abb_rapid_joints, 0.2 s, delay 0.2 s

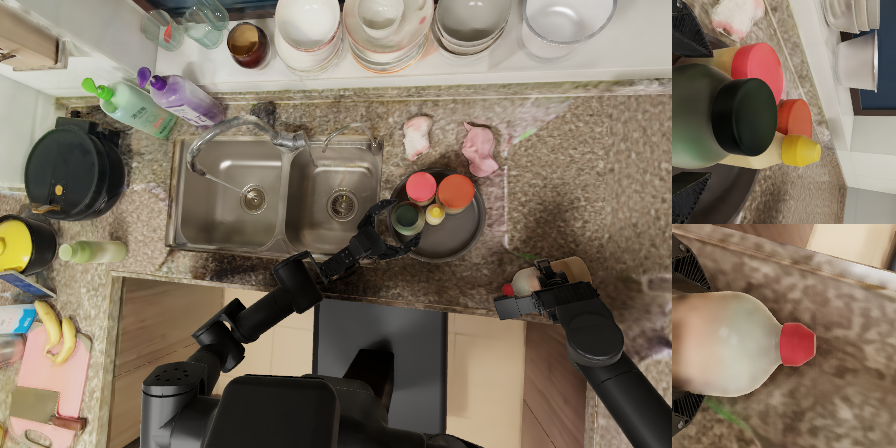R joints 98 -78 -61 -124 25 13 57, 256 -470 17, 5 -15 -99, 94 34 0, 78. L joints -7 21 -49 -116 16 31 2, 398 -140 88, 60 -73 -33, -78 -63 0, 97. Camera 319 -170 1019, 5 24 -97, 7 -97 -23
T_ROB_R: MoveAbsJ [98.3,-78.1,-61.2,-124.5,25.2,13.3,56.7], vmax, fine, tool0;
T_ROB_R: g_MoveTo 78.2;
T_ROB_L: MoveAbsJ [-7.2,21.1,-49.0,-116.0,16.3,31.5,2.2], vmax, fine, tool0;
T_ROB_L: g_MoveTo 97.5;

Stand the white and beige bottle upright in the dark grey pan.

T_ROB_R: MoveAbsJ [93.5,-67.7,-64.4,-126.7,14.6,7.9,54.2], vmax, fine, tool0;
T_ROB_R: g_MoveTo 37.0;
T_ROB_L: MoveAbsJ [2.4,30.6,-44.6,-128.9,18.2,31.4,7.3], vmax, fine, tool0;
T_ROB_L: g_MoveTo 89.3;
